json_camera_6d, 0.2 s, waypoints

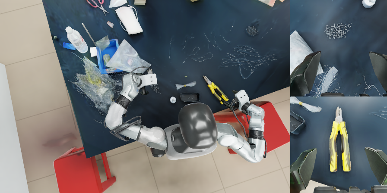R 454 -1 974, -45 -48 75, 81 -58 11, 75. L 5 -57 930, 41 9 91, 14 98 -16, 74. Camera 1041, 1 -17 -99
{"right": {"position": [0.454, -0.001, 0.974], "rotation": [-0.383, -0.658, -0.649, 0.809, -0.578, 0.108], "gripper": 0.075}, "left": {"position": [0.005, -0.057, 0.930], "rotation": [0.900, -0.199, -0.387, 0.145, 0.976, -0.165], "gripper": 0.074}}

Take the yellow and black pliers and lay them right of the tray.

{"done": true}
